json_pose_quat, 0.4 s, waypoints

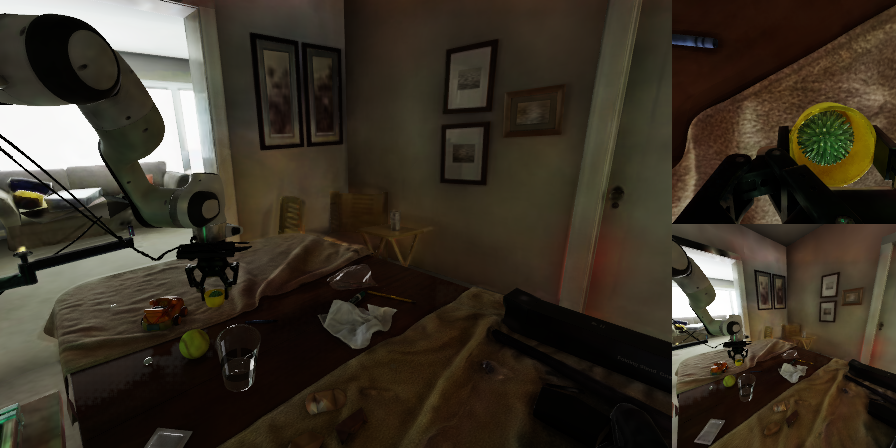R 489 397 55, -4 -1 -100, -85 52 3, 59. Camera 203 -467 487, 63 73 -26, 76 -65 -2
{"arm": {"position": [0.489, 0.397, 0.055], "rotation": [0.018, 0.491, -0.871, -0.005], "gripper": 0.059}}

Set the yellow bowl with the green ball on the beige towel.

{"arm": {"position": [0.501, 0.411, 0.032], "rotation": [0.001, 0.485, -0.875, 0.003], "gripper": 0.019}}
